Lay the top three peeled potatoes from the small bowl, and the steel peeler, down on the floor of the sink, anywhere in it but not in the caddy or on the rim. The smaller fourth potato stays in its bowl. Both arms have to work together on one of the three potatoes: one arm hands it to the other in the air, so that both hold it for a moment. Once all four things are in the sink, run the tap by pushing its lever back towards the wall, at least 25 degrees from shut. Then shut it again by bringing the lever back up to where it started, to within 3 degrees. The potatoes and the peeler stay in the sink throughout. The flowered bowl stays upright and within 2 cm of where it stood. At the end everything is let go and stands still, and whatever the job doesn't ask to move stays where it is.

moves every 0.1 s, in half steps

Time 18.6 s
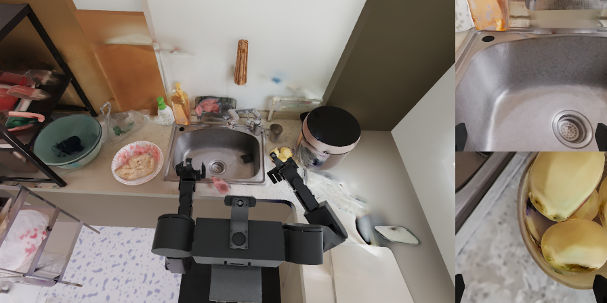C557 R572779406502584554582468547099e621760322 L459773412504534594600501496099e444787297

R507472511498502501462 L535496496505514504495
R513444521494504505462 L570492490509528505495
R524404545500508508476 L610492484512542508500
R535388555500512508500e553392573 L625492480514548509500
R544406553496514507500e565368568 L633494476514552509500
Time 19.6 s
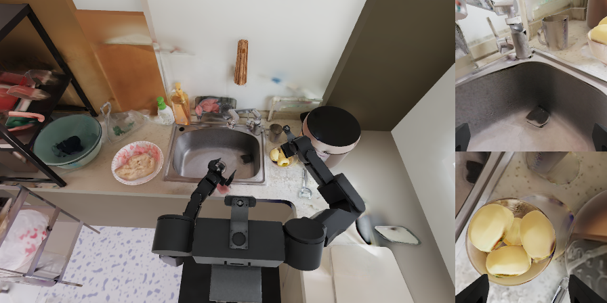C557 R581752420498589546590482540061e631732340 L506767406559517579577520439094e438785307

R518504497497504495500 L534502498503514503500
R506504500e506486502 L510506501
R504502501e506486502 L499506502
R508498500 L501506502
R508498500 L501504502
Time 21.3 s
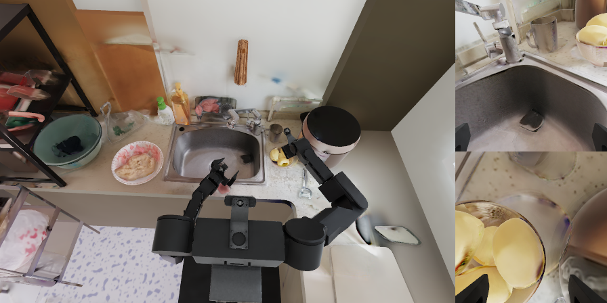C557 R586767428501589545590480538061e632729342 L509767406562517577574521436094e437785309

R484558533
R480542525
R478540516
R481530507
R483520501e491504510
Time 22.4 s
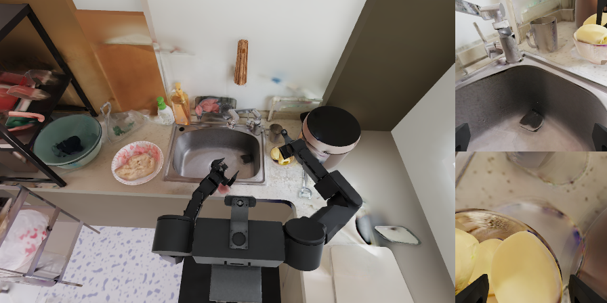C557 R585775432501590544590480539061e628730345 L509767406562517577574521436094e437785309

R487500502
R493500502
hold
hold
hold
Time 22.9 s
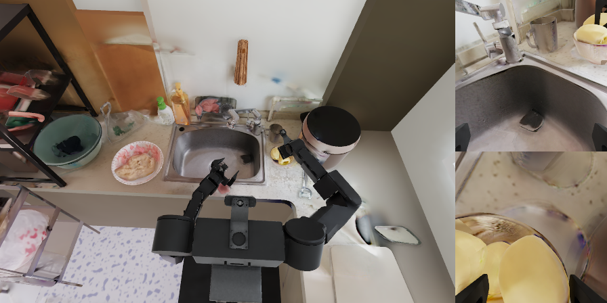C557 R583775432500590544590481540061e628731346 L509767406562517577574521436094e437785309

R500498500500500500460
R500500500500500500460
R501500498500500500460
R501500498500500500460
R499500498500500500460
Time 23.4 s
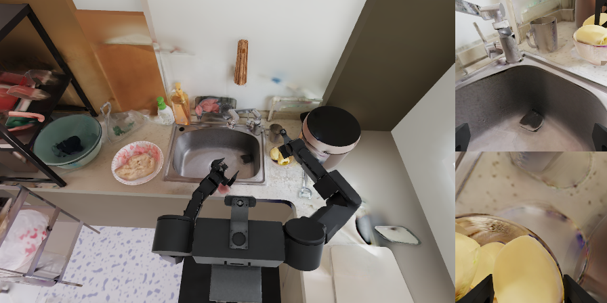C557 R584775432500590544590481539052e628730346 L509767406562517577574521436094e437785309

R499496498
R499492498
R500482500
R500470500
R498438501
R497408503e517450507
R462404501499490510490e506446521
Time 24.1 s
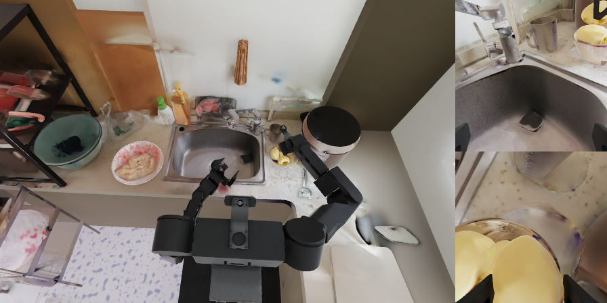C557 R581765432497591542590484540052e627727349 L509767406562517577574521436094e437785309

R440420490488480511490
R402482478476472516490
R367524476468466522490
R348546478465462525490e433500567
R363546483465466525490e431490567
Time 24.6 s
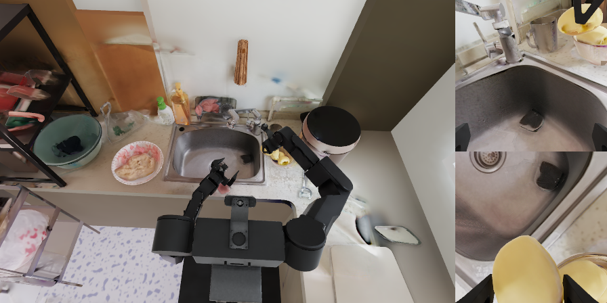C557 R552764426471595514575514565052e618724359 L509767406562517577574521436094e437785309

R391538487466472517490
R390538491467474519490
R395538489471476518490
R413536490475482513490e428492545
R446532492479488508490e450478533
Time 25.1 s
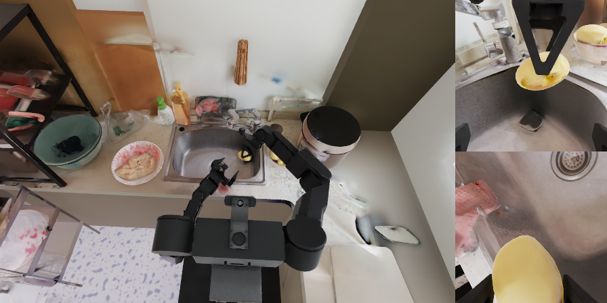C557 R526770421455588484554541573052e601725371 L509767406562517577574521436094e437785309

R473526500487490500490
R486506506493498502490
R494504505e491490508
hold
R505498504
